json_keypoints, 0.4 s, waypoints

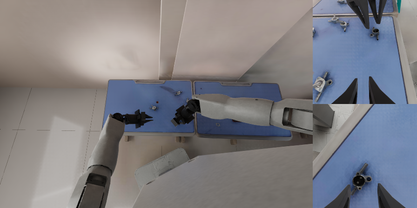R 326 -203 36, -6 34 -94, 97 23 2, 35. L 405 -46 59, -28 -85 -44, -93 35 -9, 15. Base. Head -26 70. Camera 180 29 975, 31 -15 -94, -43 -90 0
{"right": {"points": [333.0, -243.7, 148.9, 299.2, -209.2, 35.7, 353.1, -196.6, 36.9]}, "left": {"points": [438.6, 56.2, 112.4, 389.2, -40.1, 57.7, 421.4, -52.2, 60.7]}, "base": [0.0, 0.0, 0.000], "head": [-0.454, 1.226]}

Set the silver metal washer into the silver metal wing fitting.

{"right": {"points": [312.9, -271.1, 148.2, 290.8, -237.6, 32.4, 340.4, -239.9, 32.9]}, "left": {"points": [438.7, 56.1, 112.4, 389.0, -40.0, 57.7, 421.9, -52.3, 60.8]}}
